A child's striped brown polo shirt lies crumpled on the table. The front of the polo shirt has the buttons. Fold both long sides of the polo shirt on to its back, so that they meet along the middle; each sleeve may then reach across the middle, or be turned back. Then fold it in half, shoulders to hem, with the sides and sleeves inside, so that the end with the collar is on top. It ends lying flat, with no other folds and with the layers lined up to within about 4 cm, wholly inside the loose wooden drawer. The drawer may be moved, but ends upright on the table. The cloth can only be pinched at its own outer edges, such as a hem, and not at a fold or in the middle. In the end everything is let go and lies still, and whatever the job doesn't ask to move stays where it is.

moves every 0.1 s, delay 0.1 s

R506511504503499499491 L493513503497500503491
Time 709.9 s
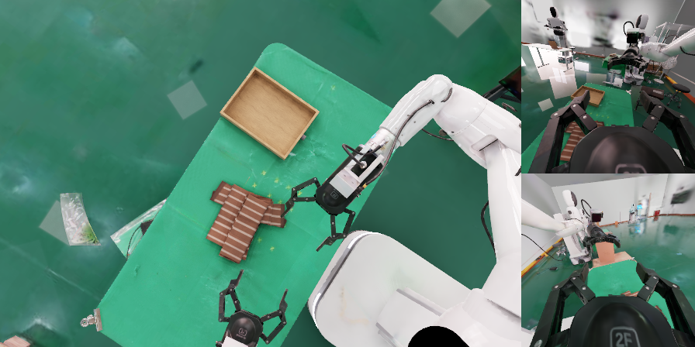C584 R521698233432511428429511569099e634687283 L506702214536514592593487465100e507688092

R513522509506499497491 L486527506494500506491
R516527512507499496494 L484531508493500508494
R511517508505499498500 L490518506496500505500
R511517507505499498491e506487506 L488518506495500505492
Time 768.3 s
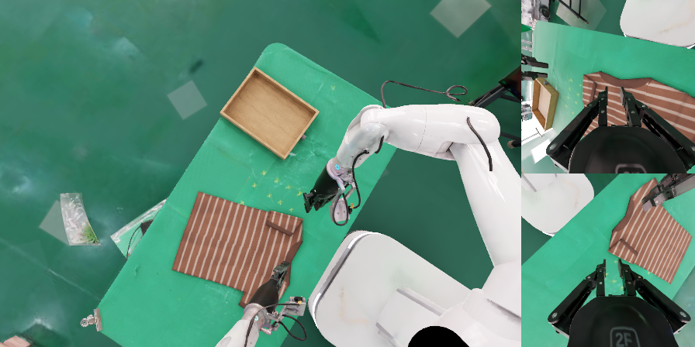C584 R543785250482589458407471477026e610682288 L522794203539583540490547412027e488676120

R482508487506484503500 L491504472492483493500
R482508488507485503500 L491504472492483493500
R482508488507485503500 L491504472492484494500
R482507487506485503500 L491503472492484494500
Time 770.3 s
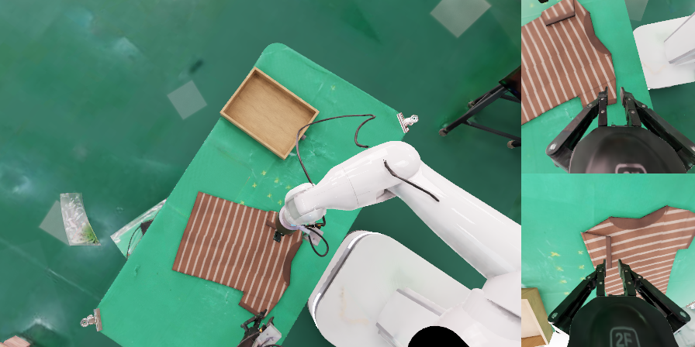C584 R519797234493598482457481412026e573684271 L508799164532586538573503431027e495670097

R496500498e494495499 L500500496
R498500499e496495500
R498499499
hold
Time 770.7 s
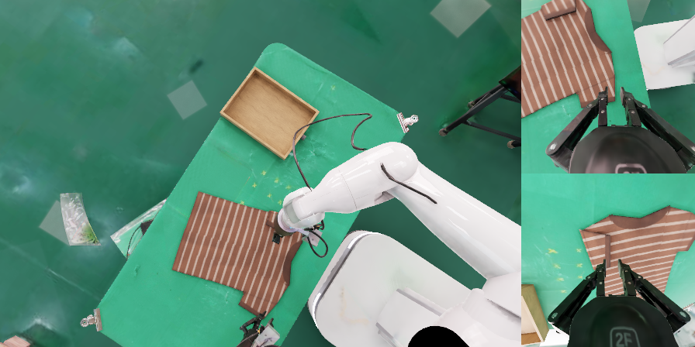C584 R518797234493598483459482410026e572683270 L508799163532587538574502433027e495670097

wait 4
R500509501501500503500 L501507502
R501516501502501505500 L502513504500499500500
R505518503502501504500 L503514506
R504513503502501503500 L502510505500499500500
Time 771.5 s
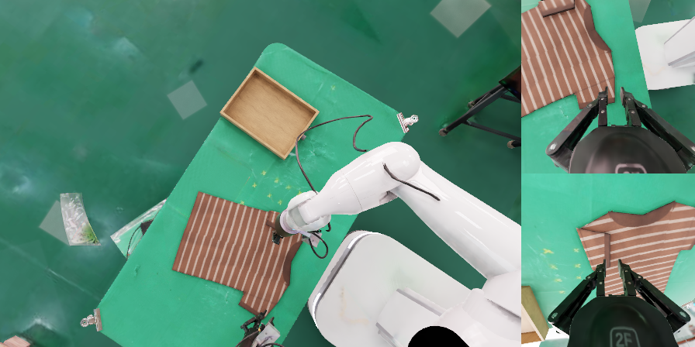C584 R517801234488598485460481410026e574685271 L509802163532587538575501434027e495672098

R502510501 L501509504
R502510500 L500509503
R501509500 L500508502
R501509499 L500507502
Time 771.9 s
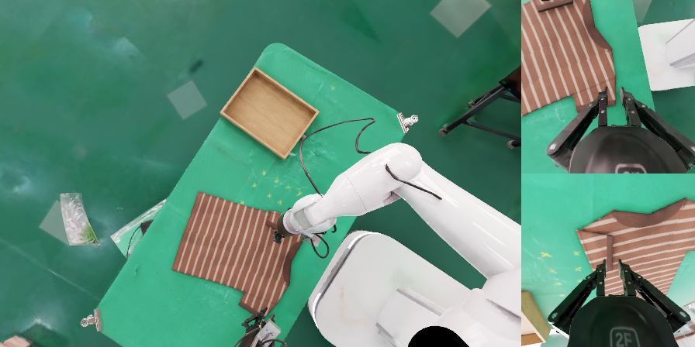C584 R517804234486598487459482411026e577688271 L509806164532587538576501435027e495674099

R501509498 L500508502
R501509498500499501500 L500508502
R501505499500499501473 L500505502501500500474
R502502500501500500473 L500502502501500500474
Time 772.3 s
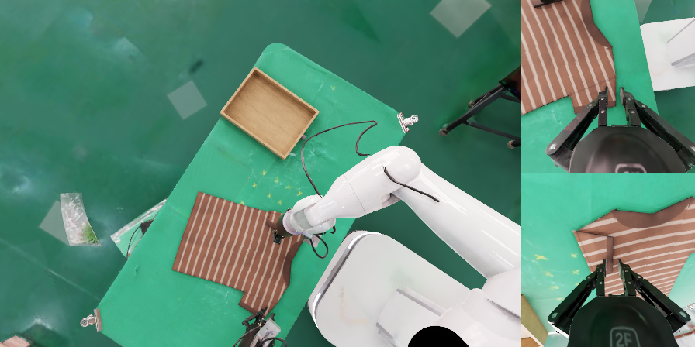C584 R517807233485598486460481410021e577690270 L509808164532587538576501435021e495676100

R502501501501500500484 L500501501500500500484
R502501500500500500489 L500500501500500500489
R501501500500500500489 L500500501500500500489
R501501501500500500489 L500500501500500500489
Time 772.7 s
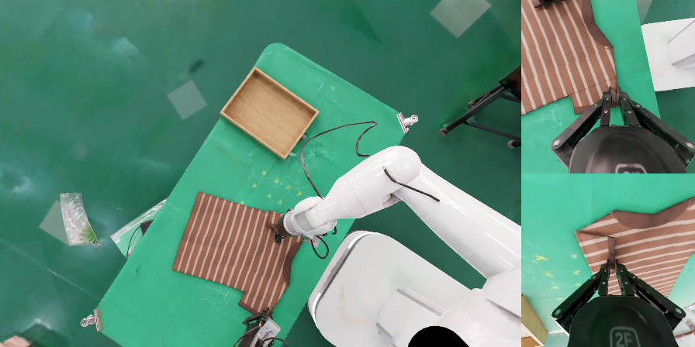C584 R517808234485598487459482410011e578690270 L509809164532586539576501435012e495677100

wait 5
R501491505496499502490
R503482509493497504490
R504480520492498504490
R504482522491499504490
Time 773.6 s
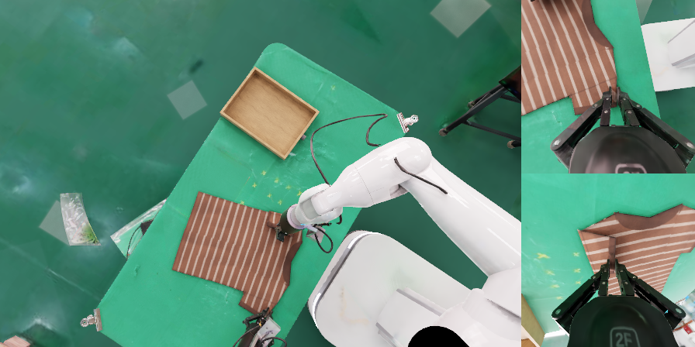C584 R519803235482596480464474410011e583688275 L509809164532586539576501435012e495677101

R504487526491500505490
R506491528491500505490
R508498525492500503490
R506502520493501502490
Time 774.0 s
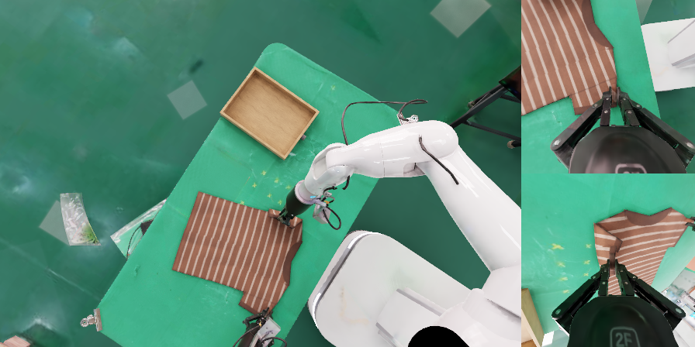C584 R520799244476591467471461413011e594686282 L509809164532586539576501435012e495677101

R504503514493500502490
R503502508496501501490
R502502504497501500490
R502503503497499501490
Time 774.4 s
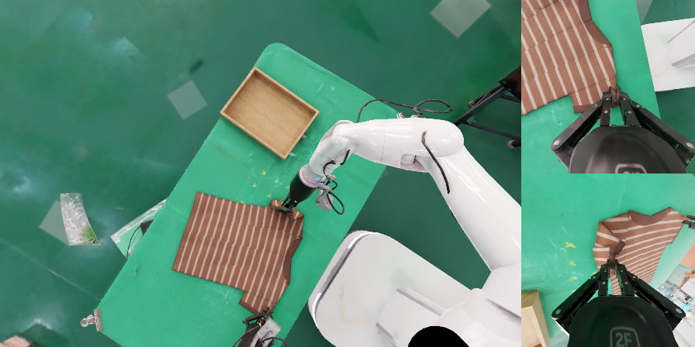C584 R522800250474588461472454416011e596687283 L509809164532586539576501435012e495677101

R502505505496500501490
R501504503496500501490
R501504503497500500490
R501503502497499500490
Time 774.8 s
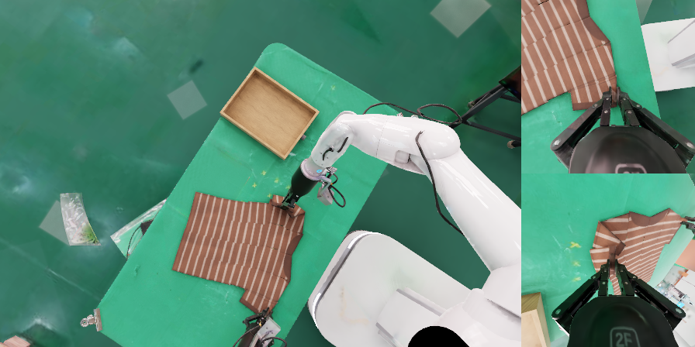C584 R523801253473586457474450417011e595688281 L509809164532586539576501435012e495677101

R499502501
R497500500
R498499499
hold
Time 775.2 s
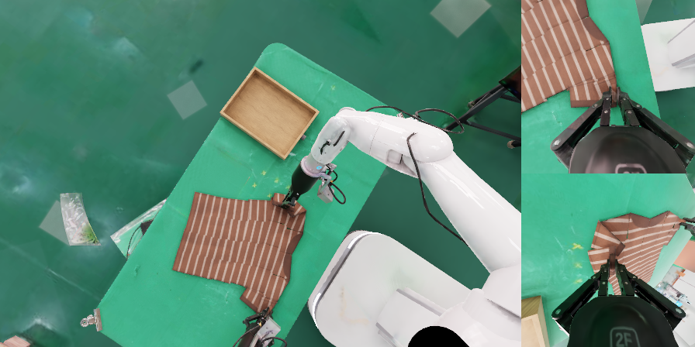C584 R523802253474585455475449418011e592689280 L509809164532586539576501435012e495677101

hold
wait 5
R505487498494504505490
R510474496488508509490
R522474502487511509490
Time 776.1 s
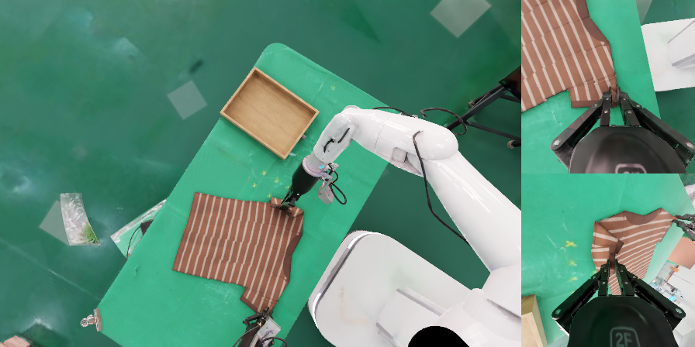C584 R522798252467581451475442422011e597689281 L509809164532586539576501435012e495677101

R524475502488511509490
R527477503488511509490
R529478504488512509490
R520489503493508504490
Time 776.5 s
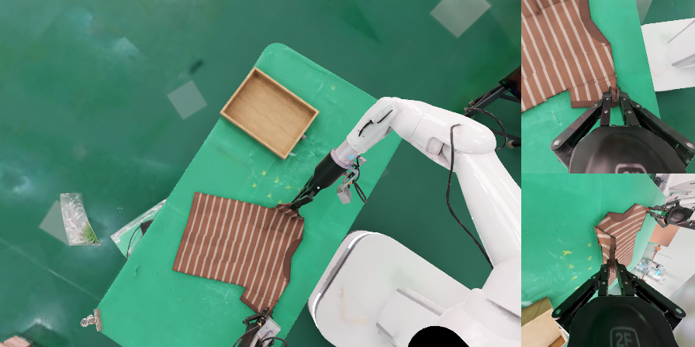C584 R530786252449565444475426437011e617691283 L509809164532586539576501435012e495677101

R510499502498503500490
hold
hold
hold
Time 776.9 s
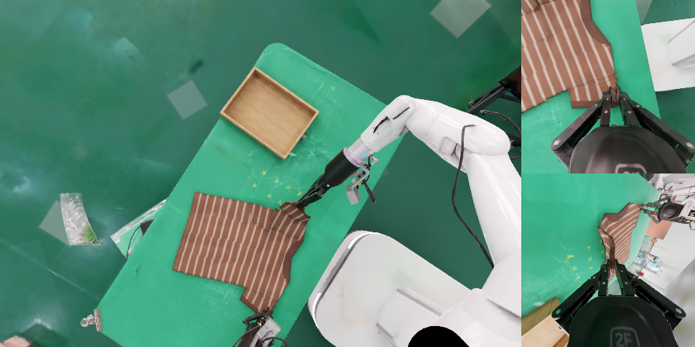C584 R534785253445562444474423442011e624692282 L509809164532586539576501435012e495677101

hold
R507510504502500499490
R513519509505500498490
R511516507504500498490
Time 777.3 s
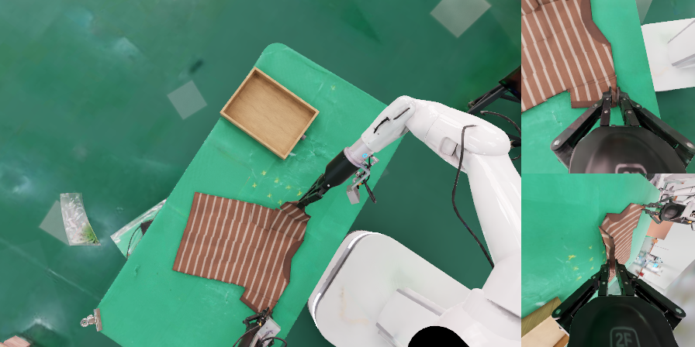C584 R535787254445563445473425440011e625692282 L509809164532586539576501435012e495677101

R509514505503501499490
R508515505503502500490
R509516506503502500490
R505509503
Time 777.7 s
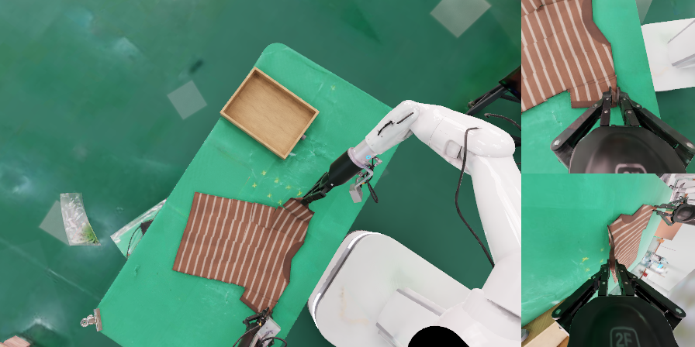C584 R539793257445566449471428437011e627693280 L509809164532586539576501435012e495677101

R504508503501501501490
R503508502501502501490
R504509500
R503507500500501501490
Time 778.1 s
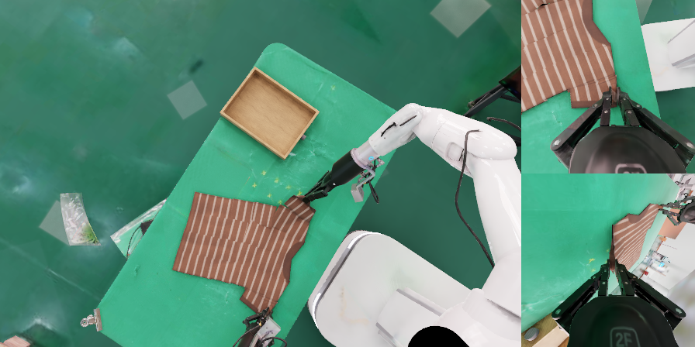C584 R540797258443567452471429436011e629695279 L509809164532586539576501435012e495677101

R502507501501501502490
R502507499
R503507501500502501490
R501503499
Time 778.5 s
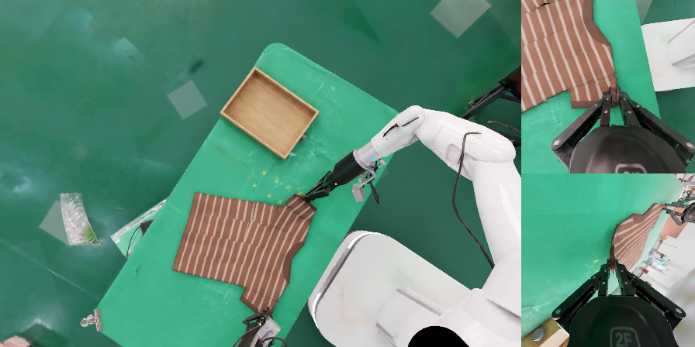C584 R541799259441566454471429435011e630696278 L509809164532586539576501435012e495677101

R501502498
hold
hold
hold
R499500499500500500525
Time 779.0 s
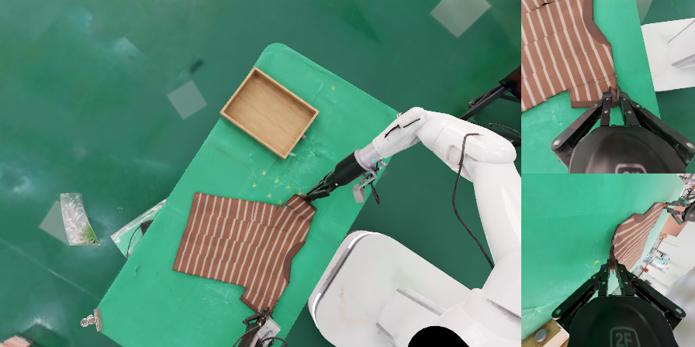C584 R542800259440566454471429436011e630697277 L509809164532586539576501435012e495677101

R499500499500500500525
R500500499500500500520
R501500500500500500506
hold
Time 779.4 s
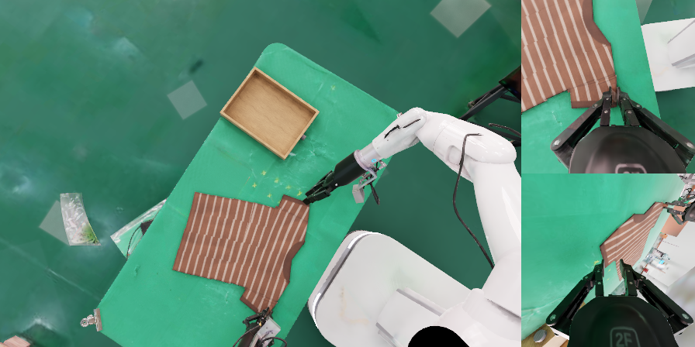C584 R542800259440566454471429436034e630697277 L509809164532586539576501435012e495677101

hold
hold
R505497506500501497500
R510494512499501494500
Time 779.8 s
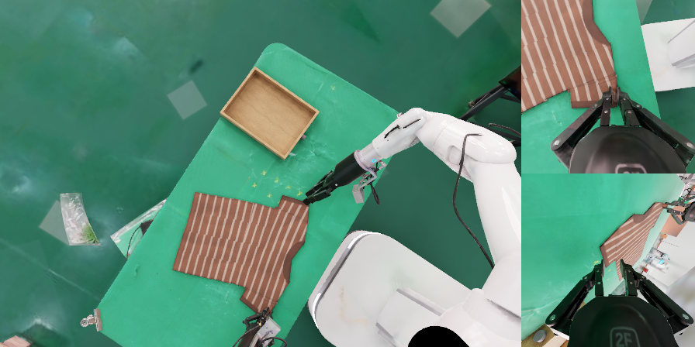C584 R542799259441566454470429437035e631696277 L509809164532586539576501435012e495677101

R510492510499502490496
R506490503498504487500
R504489498499504486494
R504490499500504484495
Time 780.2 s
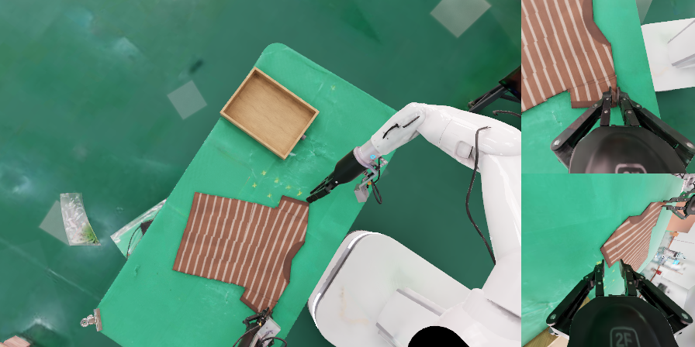C584 R545796260450573454455432442032e632690282 L509809164532586539576501435012e495677101

R501491498499504485494
R498492498498505487500
R498496494497507487500
R495499491496509488500
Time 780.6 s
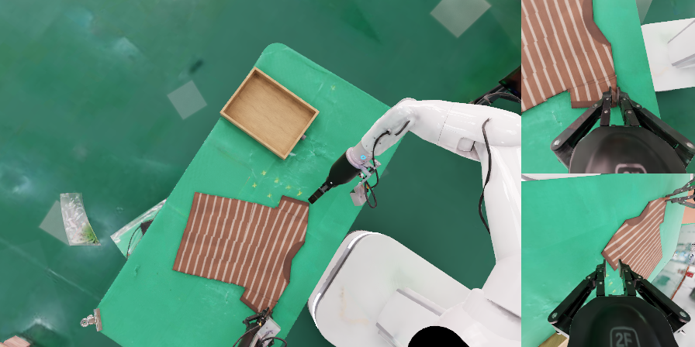C584 R546794258463581455435443450026e628683287 L509809164532586539576501435012e495677101

R495501491495510489500
R496502490495510489500
R496503491495510489500
R495503491495511489500
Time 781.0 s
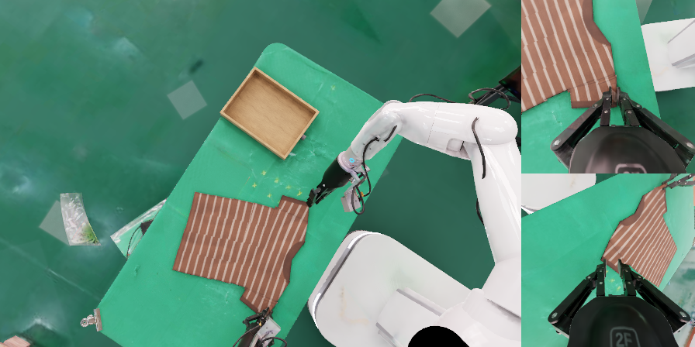C584 R546794255470584454418453466026e621682288 L509809164532586539576501435012e495677101

R495503491495511489500
R495503490496510489500
R496503491496510490500
R496502492496509491500
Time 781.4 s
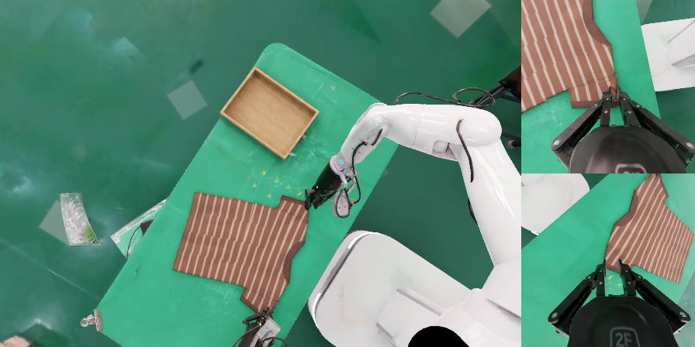C584 R544796252476585453407466485026e613683288 L509809164532586539576501435012e495677101

R498502494497507493500
R496501493496506493500
R497503493496508491500
R496501492497507493500
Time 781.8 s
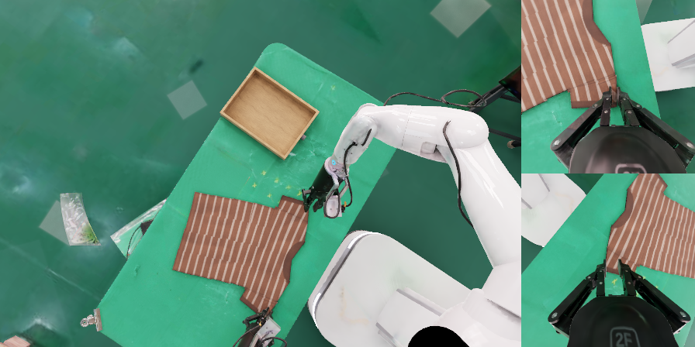C584 R544797250481585451403477498026e607684287 L509809164532586539576501435012e495677101

R497500494498502497500
hold
hold
hold
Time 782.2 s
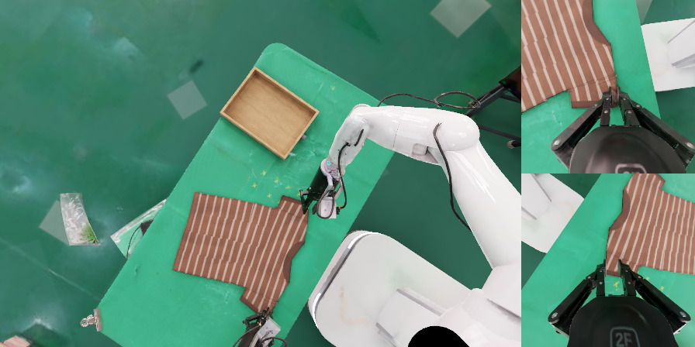C584 R543798248483585450402482503026e603684286 L509809164532586539576501435012e495677101

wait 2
R501508501
R502515502
R502517501
R500511499500500500500
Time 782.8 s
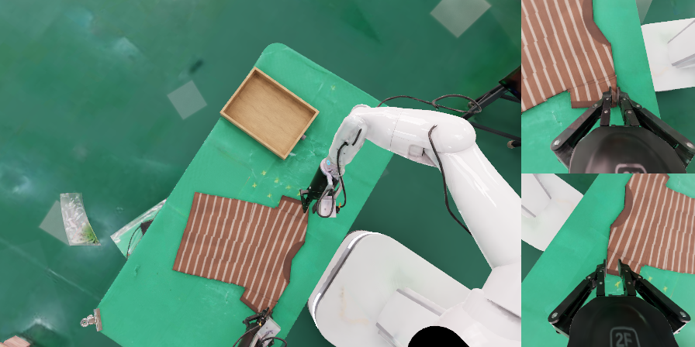C584 R544801249483585450402482502026e602686285 L509809164532586539576501435012e495677101

R499509499
R499509500
R499509499
R498507498
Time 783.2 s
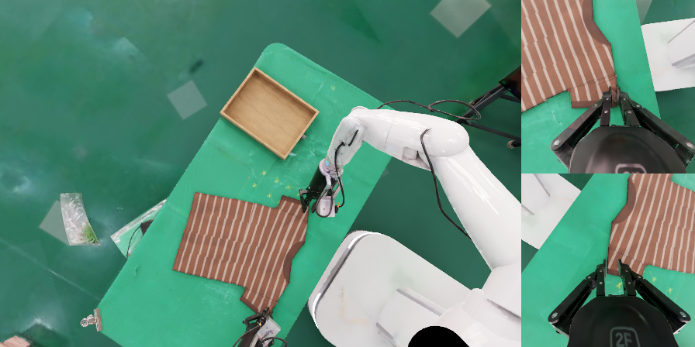C584 R544805249483585450402482501026e600688283 L509809164532586539576501435012e495677101

R499507499
R499508499
R500505499500500500474
R499502498500500500474
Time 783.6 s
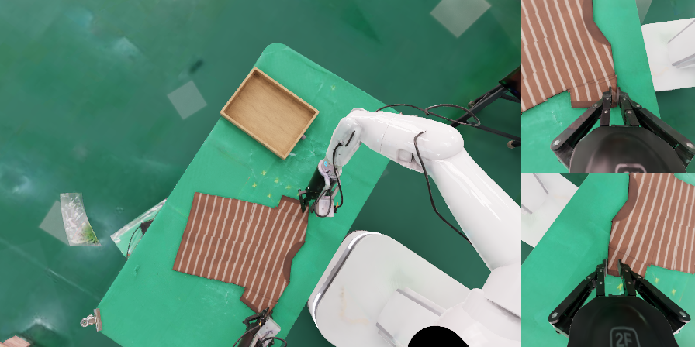C584 R543808249483585450402482501020e598689281 L509809164532586539576501435012e495677101

R499501499500500500485
R500501500500500500489
R501500500500500500489
R501500500500500500489
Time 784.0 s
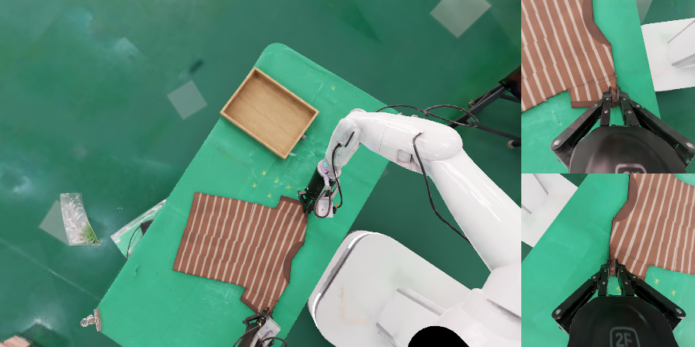C584 R543808249483585450402481501011e598690281 L509809164532586539576501435012e495677101

hold
hold
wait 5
R498499488499502498490 L494498487500501500490
R497498479499503496490 L489497477500502500490
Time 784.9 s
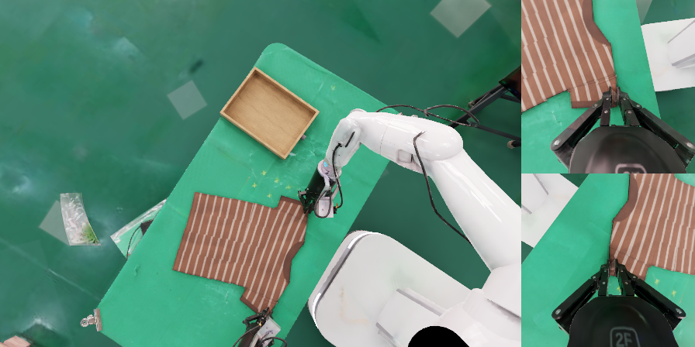C584 R543808248483585450402482502011e598690281 L509808164532586539575501434012e495677100

R498497476500501497490 L489497474500501500490
R499498486 L496498486
R500499490500500499490 L497499488500501500490
R500499490500501498490 L496498488
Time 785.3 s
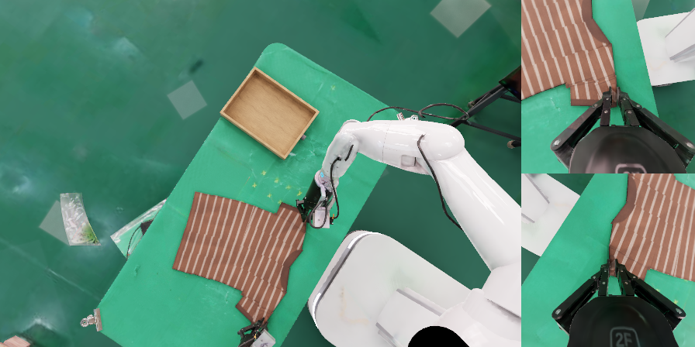C584 R542807241485585450401486505011e599690281 L505808156533587538574502432012e496676098

R499499487500500498490 L494498487
R498499489500500499490 L496498490499501499490
R497498491 L497499492
R498498492500500499490 L498499495
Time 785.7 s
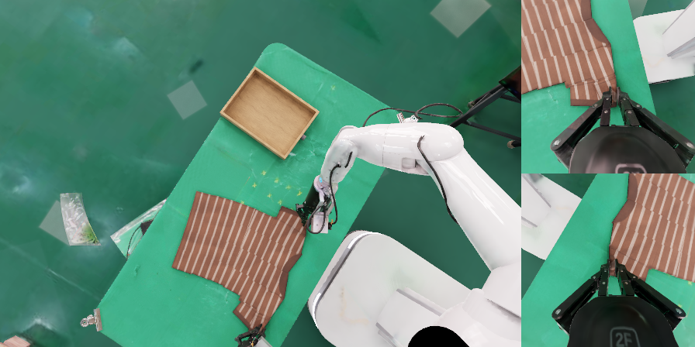C584 R542807237486586450401488507011e599690281 L503807151533587537573501431012e497676098

R500499493 L498498495
R498498492500500499490 L498498494501501500490
R498498492 L497499493
R498499495 L500500496
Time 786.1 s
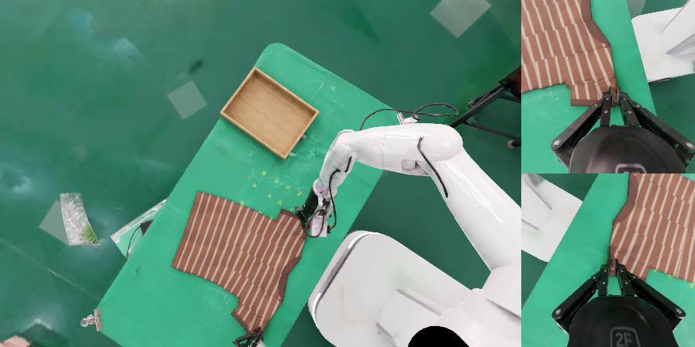C584 R542806235487586451401490508011e598690281 L502807149534587537572502430012e497677098

R499499498
hold
hold
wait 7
R500502510499498500490 L507502509500498500490
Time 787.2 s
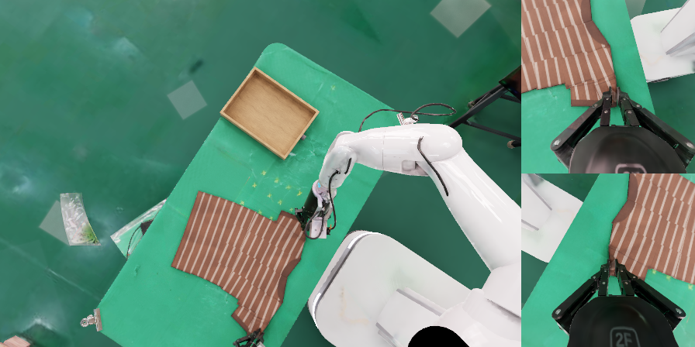C584 R542806234488586451401490507011e598690281 L502807148534586537572502430012e497677097

R500505521499496500490 L514505517500495500490
R497504517500498499490 L514493514500497500490
R495500504500498500490 L508480507
R496499498 L500469506
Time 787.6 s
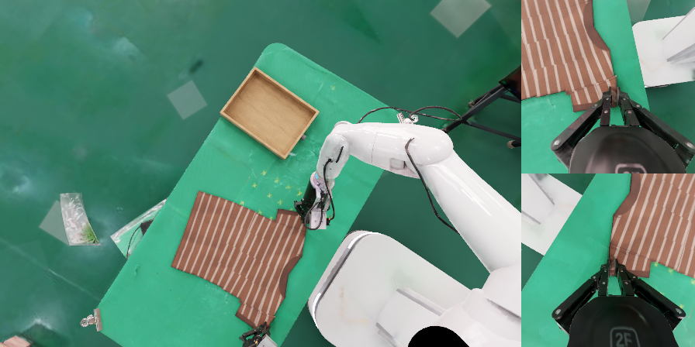C584 R542808240490586450401490503011e593690279 L507805153533586539575501434012e498674095

R498500499 L499465506
L497477504
L500478508
L505473512500500499490
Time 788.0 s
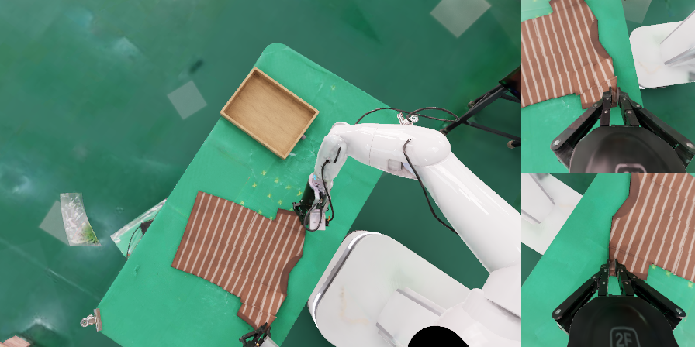C584 R541807239490586450401490501011e592690279 L508794156532586539575501434012e497666091

L502479511
L504484515501501499490
L510482522500502497490
L507486519501503497490
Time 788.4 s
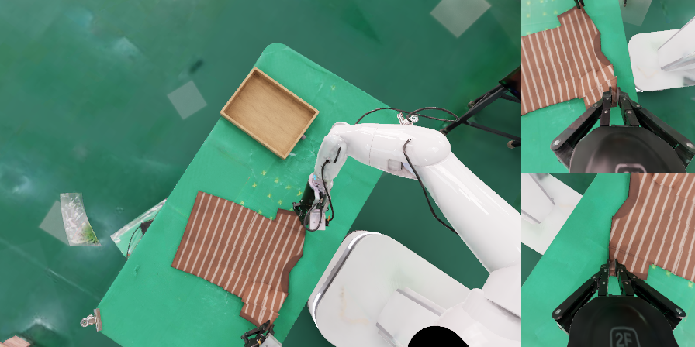C584 R541807239490586450401490502011e592690279 L510786162534585539576500435012e497663091

L508493522501503498490
L512498528500502497490
L510498523501502498490
L509506521e495511514
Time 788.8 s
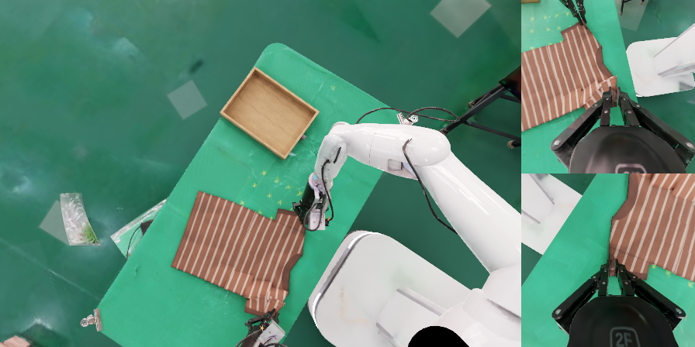C584 R541807240490586450401490502011e592690279 L514783171538584539574497433012e493664097

L511514525
L511511520
L509516517500502500490
L508525518499501501490
